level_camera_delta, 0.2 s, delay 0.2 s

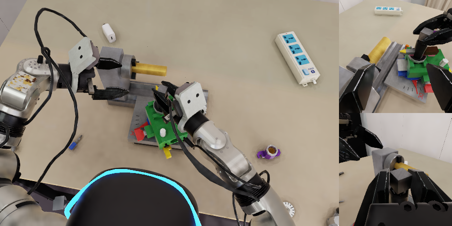R -20 513 326, -65 2 76, 76 2 65, 25. L -107 503 346, 87 43 25, 29 -2 -96, 70. Camera 710, 0 89 46, 100 0 0

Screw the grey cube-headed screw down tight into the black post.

R500498499502517499475 L500500500500500500501
